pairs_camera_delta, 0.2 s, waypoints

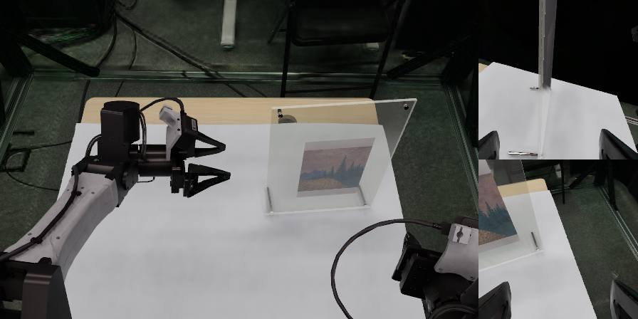R 297 133 616, 21 -43 88, 97 22 -13, 69. L -35 2 721, 98 0 21, 15 72 -68, 69. Camera 849, -1 -50 -86

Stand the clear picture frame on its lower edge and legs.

R: position x=+0 y=+0 z=+0 rotation rx=+0.0 ry=+0.0 rz=-0.1 grip=-1 | L: position x=-4 y=-4 z=-4 rotation rx=+2.9 ry=-1.6 rz=-0.7 grip=-1
